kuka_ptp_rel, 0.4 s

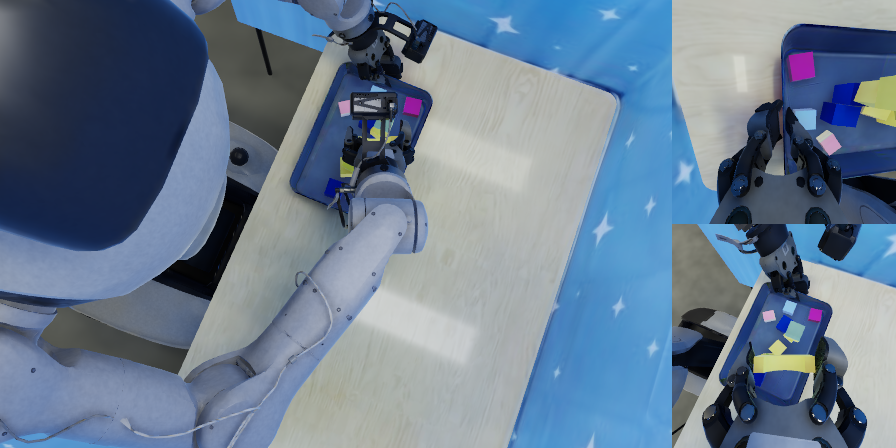R joints -29 -91 6 -74 -40 -38 37, 248 254 142, -31 70 -64, 92 40 -1, 84. L joints 130 -71 -114 -116 52 -15 -44, 222 389 35, 52 -13 -84, 0 -99 15, 2. Camera 308 -59 1103, -6 15 -99, 92 39 0

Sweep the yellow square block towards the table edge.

R: PTP_REL {A1 -0.01, A2 -0.33, A3 -0.03, A4 1.64, A5 -1.18, A6 -0.44, A7 -1.26}
R: GRIP(44.4)
L: PTP_REL {A1 -0.78, A2 0.03, A3 0.74, A4 1.43, A5 0.68, A6 -0.16, A7 0.80}
L: GRIP(0.0)
